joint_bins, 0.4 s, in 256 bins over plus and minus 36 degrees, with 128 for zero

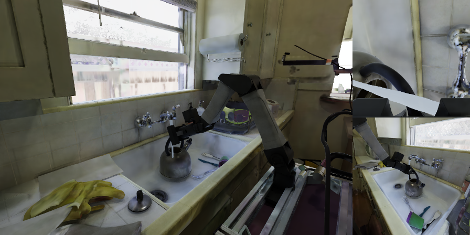R joints -3 120 59 34 -4 -87, 538 -60 66, 89 2 -46, 46 -7 89, 18. Camera -77 617 408, 65 -72 -25, -74 -67 0

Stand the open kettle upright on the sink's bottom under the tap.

129 138 128 135 127 132 0
